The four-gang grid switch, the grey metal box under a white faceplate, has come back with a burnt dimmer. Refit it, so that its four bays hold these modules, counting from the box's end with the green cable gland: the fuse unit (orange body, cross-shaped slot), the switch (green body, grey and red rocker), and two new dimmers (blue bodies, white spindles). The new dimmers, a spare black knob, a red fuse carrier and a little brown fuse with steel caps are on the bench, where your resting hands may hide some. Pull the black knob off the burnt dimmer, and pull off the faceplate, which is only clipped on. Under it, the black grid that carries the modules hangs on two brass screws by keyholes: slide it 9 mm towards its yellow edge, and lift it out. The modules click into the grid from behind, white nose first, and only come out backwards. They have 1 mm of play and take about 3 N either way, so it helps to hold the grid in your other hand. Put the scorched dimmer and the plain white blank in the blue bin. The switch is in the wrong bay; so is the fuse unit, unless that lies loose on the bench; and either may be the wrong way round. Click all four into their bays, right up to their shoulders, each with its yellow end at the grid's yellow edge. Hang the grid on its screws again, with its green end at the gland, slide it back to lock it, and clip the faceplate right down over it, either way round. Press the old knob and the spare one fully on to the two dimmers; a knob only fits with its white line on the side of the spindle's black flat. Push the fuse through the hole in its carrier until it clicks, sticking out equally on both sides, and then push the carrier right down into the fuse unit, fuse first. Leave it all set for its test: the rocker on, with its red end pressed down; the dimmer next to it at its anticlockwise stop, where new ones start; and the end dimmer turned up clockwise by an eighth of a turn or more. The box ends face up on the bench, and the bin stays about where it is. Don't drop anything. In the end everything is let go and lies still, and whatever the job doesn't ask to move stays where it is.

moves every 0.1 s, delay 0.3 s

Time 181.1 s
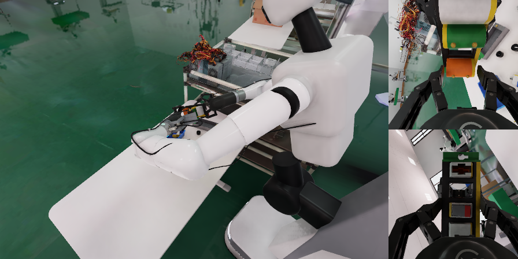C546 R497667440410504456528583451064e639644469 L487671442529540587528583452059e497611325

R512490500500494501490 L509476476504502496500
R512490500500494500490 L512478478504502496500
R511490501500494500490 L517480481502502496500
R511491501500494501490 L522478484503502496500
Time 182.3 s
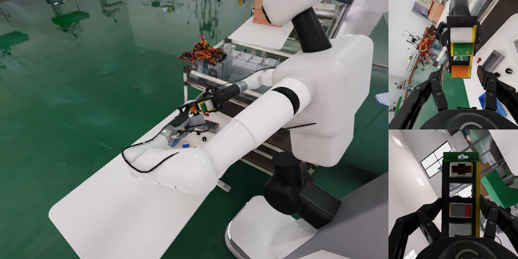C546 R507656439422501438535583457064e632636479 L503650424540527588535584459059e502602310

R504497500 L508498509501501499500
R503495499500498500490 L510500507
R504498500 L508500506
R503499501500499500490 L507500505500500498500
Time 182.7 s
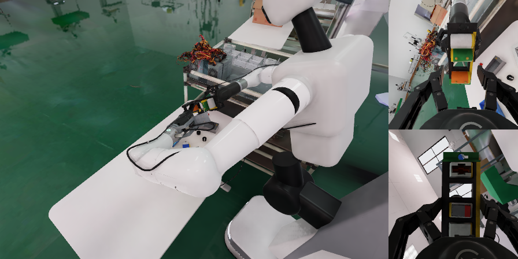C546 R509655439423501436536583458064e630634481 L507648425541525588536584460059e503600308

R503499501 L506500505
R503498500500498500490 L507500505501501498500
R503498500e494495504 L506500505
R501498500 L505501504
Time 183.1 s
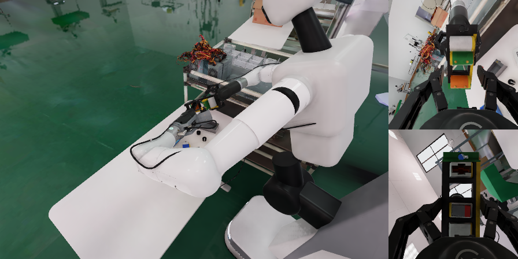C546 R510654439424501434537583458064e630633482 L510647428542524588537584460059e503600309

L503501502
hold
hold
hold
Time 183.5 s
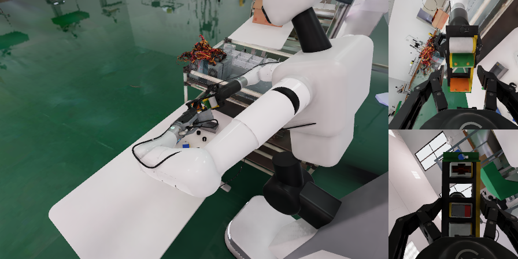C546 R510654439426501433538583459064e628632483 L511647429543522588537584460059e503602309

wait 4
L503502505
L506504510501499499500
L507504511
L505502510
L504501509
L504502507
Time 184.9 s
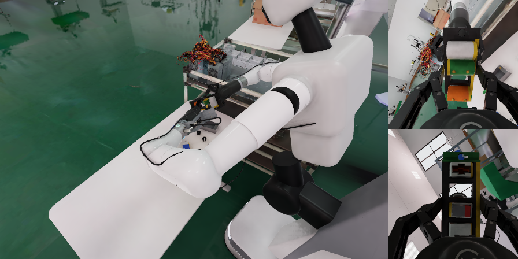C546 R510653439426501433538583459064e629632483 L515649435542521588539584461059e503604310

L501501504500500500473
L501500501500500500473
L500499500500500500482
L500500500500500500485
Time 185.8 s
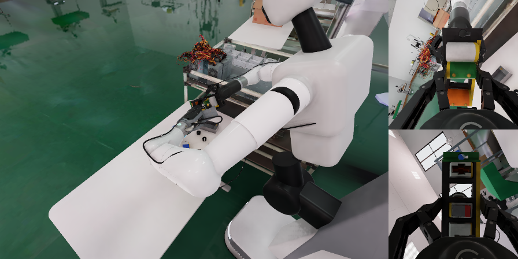C546 R510654439426501433538583459064e629632483 L516650438542521588539583461048e503605311

hold
L497499495
L495497490
L492497486
R500501502 L491497485
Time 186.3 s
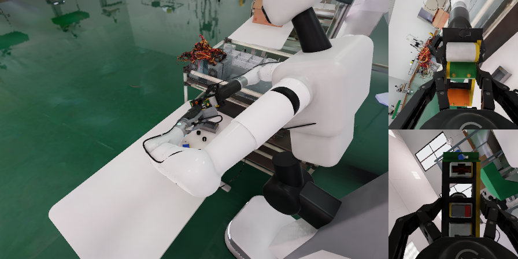C546 R510653439426501433538583459064e629632483 L516650437543521588539583461048e503604310

L488495478
L484492472
L487494480
L489500492497498494490
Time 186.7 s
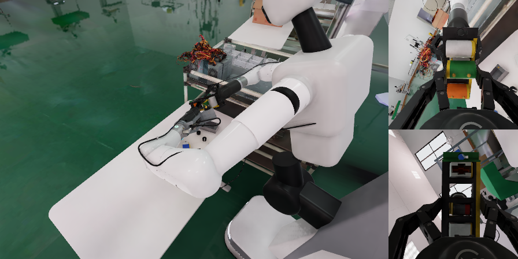C546 R510653439426501433538583459064e629632483 L514649432543522588539583460048e503602309

L486503498494496488490
L489504501493496487490
L494503502494497488490
L497501502488493474490
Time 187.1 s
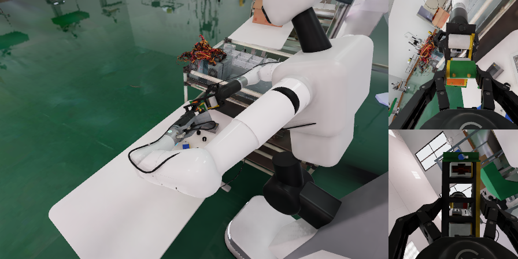C546 R510653439426501433538583459064e629632483 L508648425542522588545579458048e503601309

L499500501481489460490
L498498501480488457490
L497498501480488457490
L497499501479488457490
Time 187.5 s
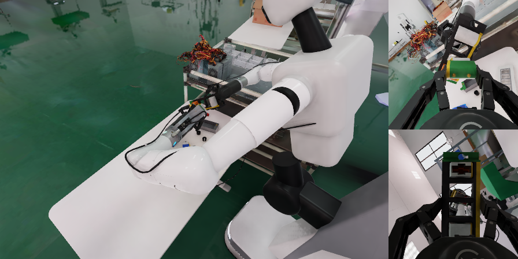C546 R511653439426501433538583459064e629632483 L507649425542523588572551452048e501602311

L497499501479488457490
L497498501479488457490
L498499500479488457490
L497499501480488458490
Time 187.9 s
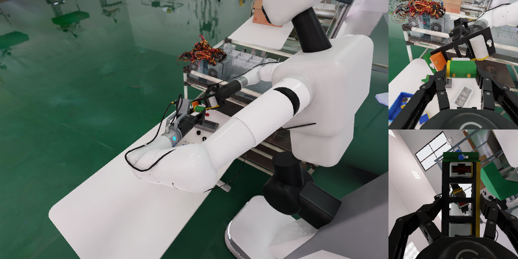C546 R511653439426501433538583459064e629632483 L507649425542523588589470466048e500600312

L498499501480488457490
L497498501479488457490
L497499500479488457490
L497498501480488458490
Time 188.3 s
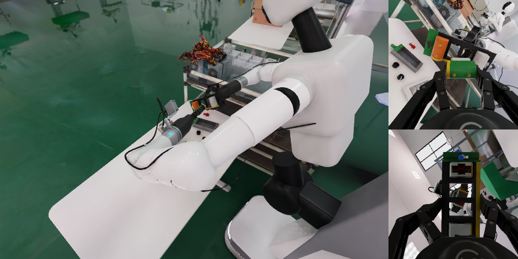C546 R511653439426501433538583459064e629632483 L507648425542523588551414499048e499598312

L497499501479488457490
L495500502486492471490
L493501502493496486490
L493503505495497488490
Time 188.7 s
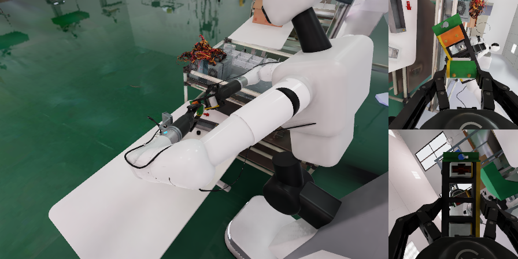C546 R511653439426501433538583459064e629632483 L507648425542524588493405529048e499598313

L490505507495497488490
L496505510497498493490
L503502511
L505502509
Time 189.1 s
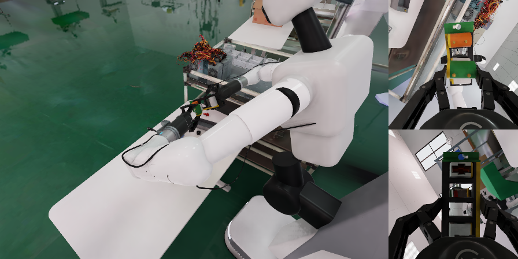C546 R511653439426501433538583459064e629632483 L503650427542524588464416540048e497599316

L502502507
L501502506
L502502507
L503502507
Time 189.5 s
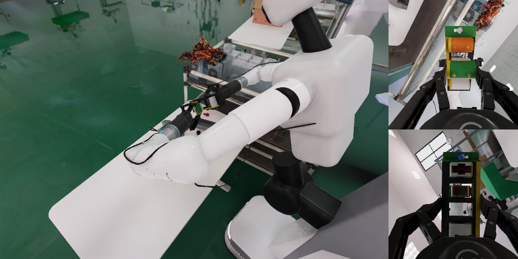C546 R511653439426501433538583459064e629632483 L504651430542524587463416540048e497600318

L503501506
L501501503
hold
hold
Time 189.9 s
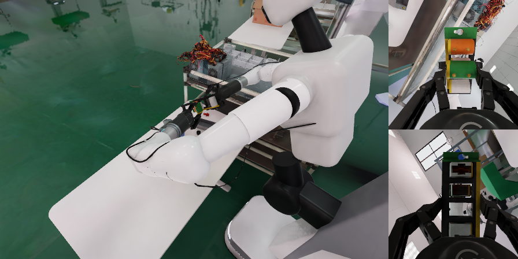C546 R511653439426501433538583459064e629632483 L505651432542524588464416540048e497600318

hold
L501501503
L503501506
L503500505
L503500504500501499490
L503501505
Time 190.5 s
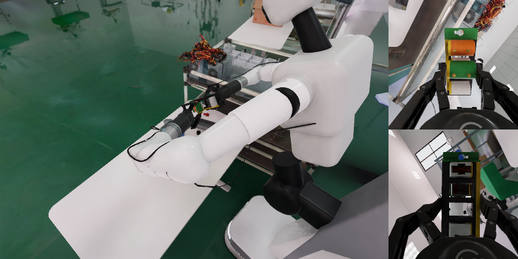C546 R511653439426501433538583459064e629632483 L506652434542524588463416540048e496600318

L503500504
L502500505
L503501506
L502501504
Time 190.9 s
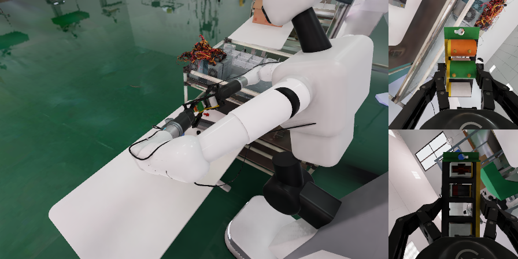C546 R511653439426501433538583459064e629632483 L507652435543524587463417541048e496601319

L502501504
L503501506
L503501505
L503501504
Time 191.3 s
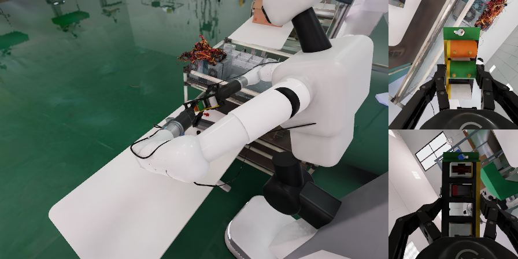C546 R510653439426501433538583459064e629632483 L507653437543524587463417541048e496601319

L503501506
L503501505
L503501505
L503501506
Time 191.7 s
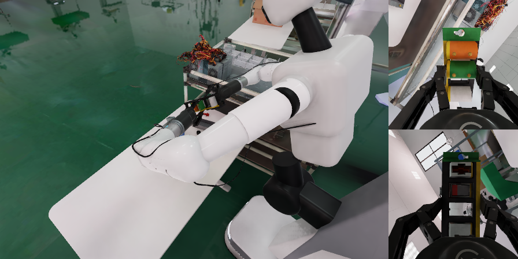C546 R510653439426501433538583459064e629632483 L508653439542524587463417541048e496601319

L503501504
L502500502
L502499501
L502499501
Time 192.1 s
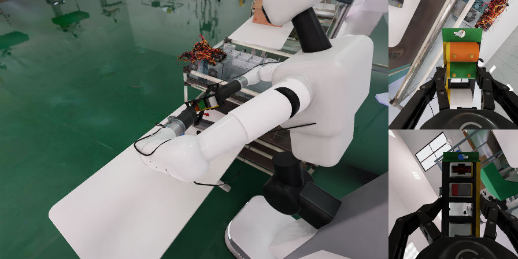C546 R510654439425501433538583459064e629632483 L509654440542524587463417541048e496602320

R500499498 L502499501
R500499498 L502499501
R500499498 L502499501
R500499498 L502499501
R500499498 L502499501
R500499498 L502499501500501500514
R500499498 L502499501500501500513
L501500500500500500510
hold
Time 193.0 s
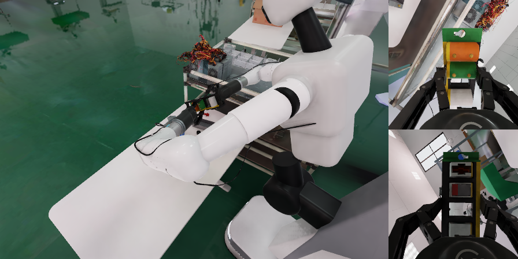C546 R510654439425501434538583459064e629632483 L509654441542524587463417541048e496602320

hold
hold
hold
hold
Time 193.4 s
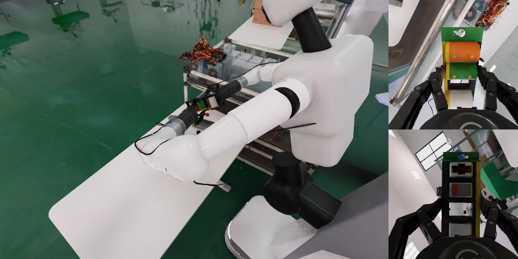C546 R510653439426501433538583459064e629632483 L510653441543524587463417541059e496602320

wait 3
L496498493
L493496485
L490494481
L490493479
R496501502501501501490 L497489482500501501500
R492502503 L503486486
R490501502501501501490 L506487489500502501500
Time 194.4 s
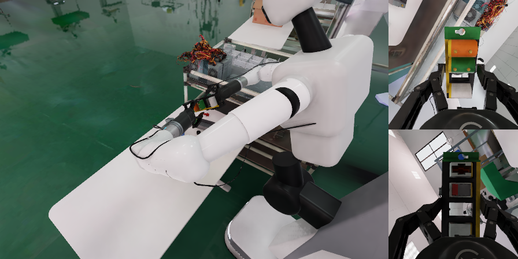C546 R510653439426501433538583459064e628632483 L507652435543524587463417541059e496600318

R492500500502501501490 L505490491
R495501500 L503493495
R496501501 L504495498501501501500
R495502502499502500490 L506494501
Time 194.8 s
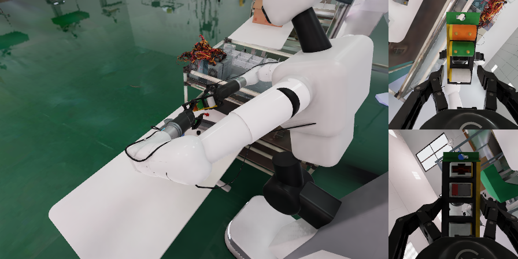C546 R507654440425501434536585461064e627632483 L508648428544525586464417542059e497597315

R494501501 L507494502501501500500
R494501501e497499500 L506495502501501500500
R493500501499501501490 L506495502501501501500
R494499500 L505496502
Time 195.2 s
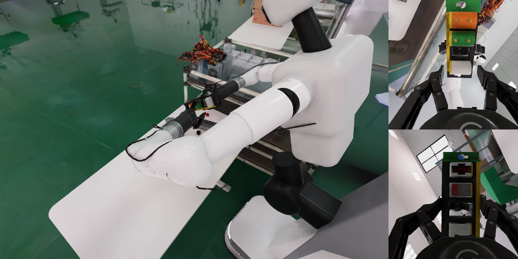C546 R506655440423501436535584460064e626632482 L510646428545525586465416542059e498595313

R498500498 L502497501
Re504500501
Re505500501
Re505501501
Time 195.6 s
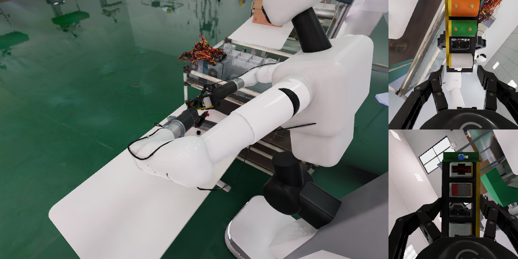C546 R504655441423500437534584459064e624632482 L512645429545524586466416542059e498595312

Re506501500
Re505501500
Re506501500
Re505501500
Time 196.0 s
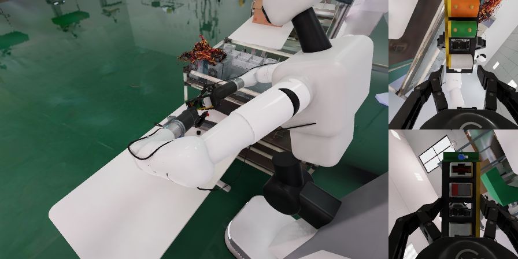C546 R504655441423500436534584459064e624632482 L512645429545524586466416542059e498594312

Re505501500
Re505501500 L504501505
Re505501500 L507502510
Re505501500 L507503511
Re505501500 L506504510
Re505501500 L506504509
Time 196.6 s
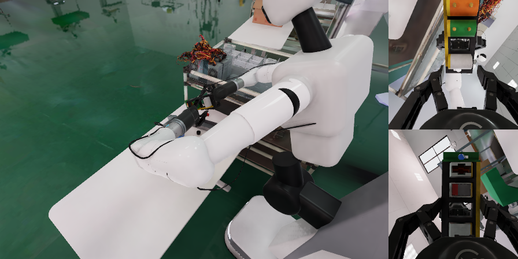C546 R504655441423500436534584459064e624632482 L512645430545524586467415541059e498594312

Re505501500 L506504507
Re505501500 L505504506
Re505501500 L505504505
Re505501500 L506504506
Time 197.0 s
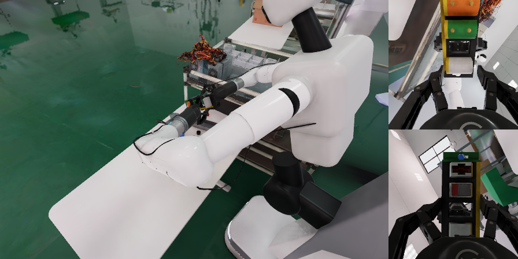C546 R504655441423500436534584459064e624632482 L514645434545524586467415541059e498595313

Re505501500 L506503506
Re505501500 L505503503499500499473
Re505501500 L503502501499500500473
Re505501500 L501502499500500500482
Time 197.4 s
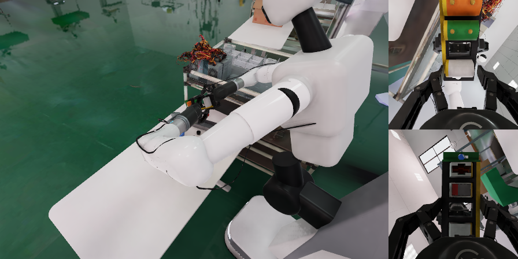C546 R504655441423500436534584459064e624632482 L516646437545524586467415541059e498595313

Re505501500 L500501500500500500485
Re505501500 L501501500500500499485
Re505501500 L501501500500500500485
Re505501500
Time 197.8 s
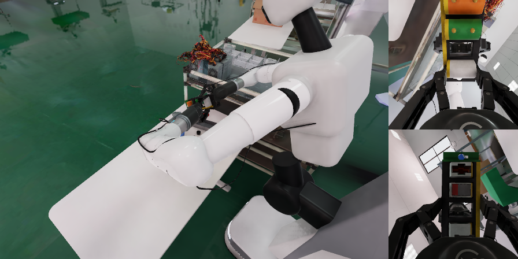C546 R504655441423500436534584459064e624632482 L516647437545525586467415542048e498595313

Re505501500
Re505501500
Re505501500
Re505501500 L498499495
Re505501500 L495497490
Re505501501 L492497487
Re506500501 L491496487
Re506500501 L487494479
Re506500501 L483491472
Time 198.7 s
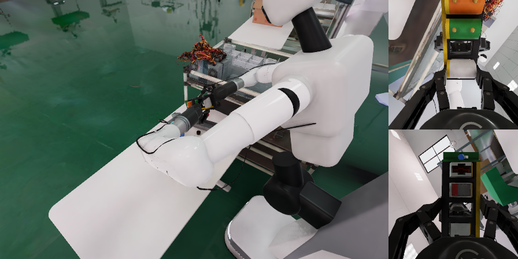C546 R504655440423500436534584459064e624632482 L515646434545524586466416542048e498595313

Re505500501 L488492483
R504501504501501499490e512499503 L489503496499501508490
R508501507502502499490e519498505 L486513501497503515490
R510502508502502499490 L481518503496504518490
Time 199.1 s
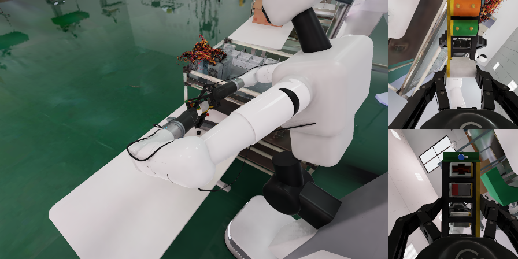C546 R504655441423500436534584459064e625632482 L511645426545525586466416542048e499593311

R510502507502501498490 L482520505496504518490
R509501506 L483522508497505518490
R508501506502501499490 L483523509497506518490
R507501505 L482524512497507518490
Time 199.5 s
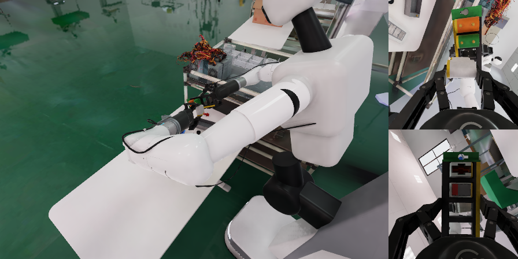C546 R507655444422503438534585460064e631631484 L504652426542540582488413548048e497592313

R507501505502500499490 L481525513497507518490
R507500505 L481526514497507518490
R506498504 L482528514497508518490
R504499502 L490516510498505510490
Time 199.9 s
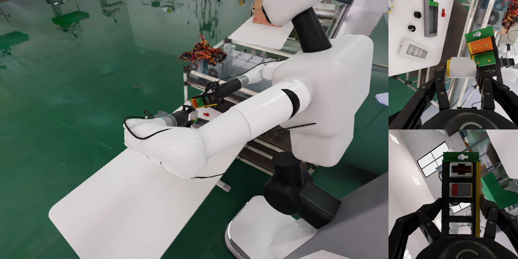C546 R510655446421505439535585462064e634630486 L497663430537554576515416553048e495592318

R503499502500501500490 L490515510498505509490
R504498503 L484523512498506514490
R503499502 L488516511499505510490
R503498502 L489516511498505510490
